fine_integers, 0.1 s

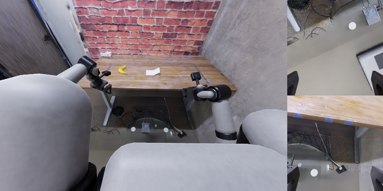R 501 -245 142, 75 -12 -66, 2 -98 20, 89. L 550 341 101, 23 -11 -97, -43 -90 0, 89. Base. Camera 66 58 549, 70 1 -72, 1 -100 0
50053,-24543,14239,27069,1476,12069,8910,55008,34125,10083,29861,-6748,3913,8922,0,0,0

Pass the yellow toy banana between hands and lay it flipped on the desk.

50051,-24531,14213,27069,1493,12051,8910,55007,34125,10085,29848,-6743,3892,8922,962,-17,0
